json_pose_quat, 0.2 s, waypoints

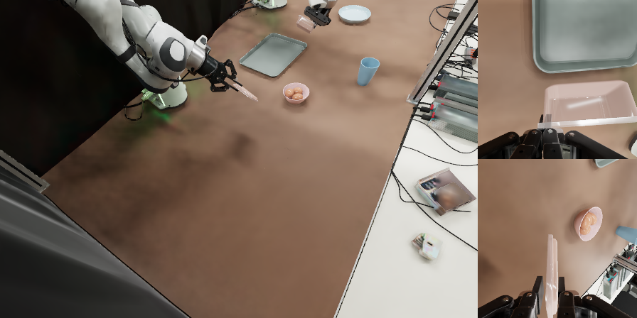R 367 -489 205, 57 41 -71, 25 74 63, 20. L 402 198 115, -32 32 -89, -94 0 34, 1. Camera 853 -1124 863, -36 44 -82, 83 55 -8
{"right": {"position": [0.367, -0.489, 0.205], "rotation": [0.247, 0.218, 0.898, 0.291], "gripper": 0.020}, "left": {"position": [0.402, 0.198, 0.115], "rotation": [0.006, 0.667, -0.708, -0.232], "gripper": 0.001}}

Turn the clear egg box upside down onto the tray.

{"right": {"rotation": [0.247, 0.219, 0.898, 0.292], "gripper": 0.000}, "left": {"position": [0.384, 0.168, 0.128], "rotation": [0.080, 0.628, -0.757, -0.165], "gripper": 0.000}}
